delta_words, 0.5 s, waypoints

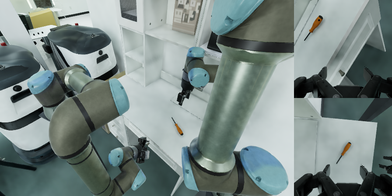R 220 602 594, 0 100 0, -65 0 -76, 75. L 2 874 428, 47 73 49, -8 60 -80, 87. Camera 870, 0 70 72, 100 0 0

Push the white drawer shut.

done
